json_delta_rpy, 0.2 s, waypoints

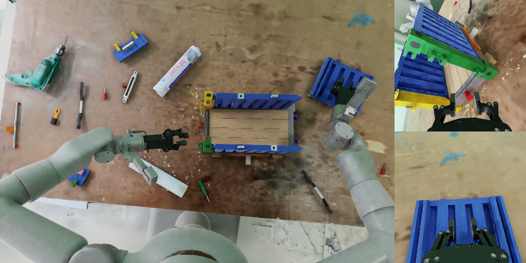R 642 -438 65, 84 -25 -48, -28 -96 0, 28. L 352 95 106, 26 -91 -33, -60 11 -79, 31. Camera 265 32 1150, 12 2 -99, 16 -99 0

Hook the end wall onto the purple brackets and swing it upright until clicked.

{"right": {"position": {"x": 5.3, "y": -0.3, "z": -3.0}, "rotation": {"roll": 0.2, "pitch": 0.2, "yaw": 0.0}, "grip": 0.38}, "left": {"position": {"x": 0.0, "y": -0.1, "z": 0.0}, "grip": 0.45}}
